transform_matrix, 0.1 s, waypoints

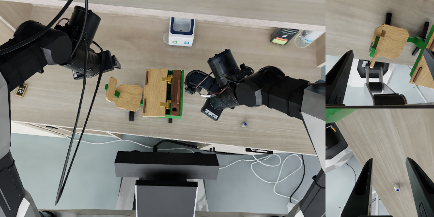R 330 -130 174, 13 23 -97, 88 -48 1, 39. L 403 171 225, 20 -16 -97, 21 -96 20, 85. Camera 152 -2 830, 23 0 -97, 2 -100 0
right matrix: 0.466 0.875 0.130 0.330 0.846 -0.483 0.226 -0.130 0.260 0.005 -0.966 0.174; gripper: 0.039
left matrix: 0.956 0.213 0.204 0.403 0.247 -0.956 -0.159 0.171 0.161 0.203 -0.966 0.225; gripper: 0.085

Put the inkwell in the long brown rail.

right matrix: 0.656 0.733 0.181 0.314 0.708 -0.680 0.188 -0.179 0.261 0.005 -0.965 0.150
left matrix: 0.959 0.203 0.198 0.402 0.237 -0.958 -0.164 0.171 0.156 0.204 -0.966 0.224; gripper: 0.086
